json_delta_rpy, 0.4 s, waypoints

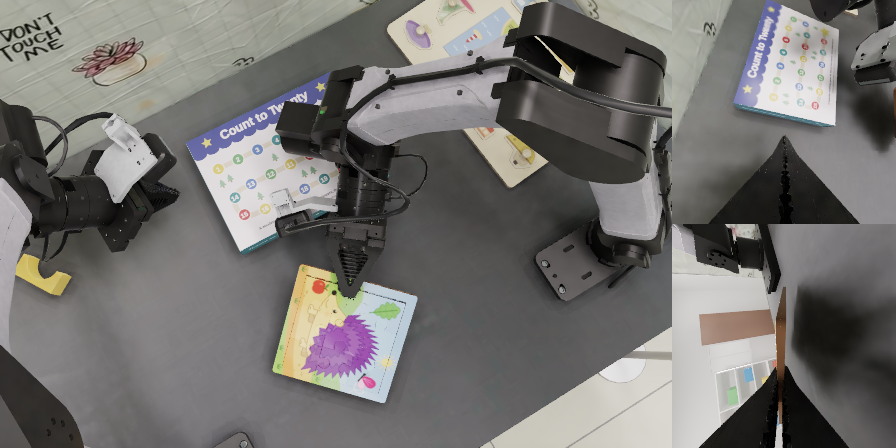R 115 15 76, -73 56 -39, 29 -26 -92, 5. L 320 149 76, -10 -65 -76, -97 -10 22, 0. Camera 66 62 801, 17 -10 -98, -50 -86 0

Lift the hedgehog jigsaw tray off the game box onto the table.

{"right": {"position": {"x": -14.6, "y": -4.4, "z": -11.8}, "rotation": {"roll": -1.1, "pitch": 2.1, "yaw": 4.7}, "grip": 0.00}, "left": {"position": {"x": -2.0, "y": 3.9, "z": 13.0}, "rotation": {"roll": -5.3, "pitch": -3.0, "yaw": -7.2}}}
